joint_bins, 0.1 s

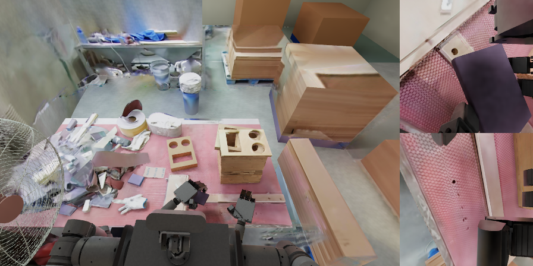R joints -149 112 -150 130 36 42 72, 315 -303 111, 24 -5 -97, -63 75 -20, 103, tips -60 -37 150, -92 -155 147, -67 -173 144, -6 -90 64. L joints -92 -88 -36 91 -99 10 -89, 350 -37 121, -14 -31 -94, 95 -30 -4, 58, tips -56 82 129, -78 163 130, -45 167 129, -11 105 32. Camera -100 -66 1216, 67 3 -74, 5 -100 1

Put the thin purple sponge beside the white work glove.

128 128 128 128 128 128 128 218 128 128 128 128 128 128 128 128 128 128 128 128 137 135 108 138 131 118 127 107 128 128 128 128 128 128 128 128 128 128 128 128
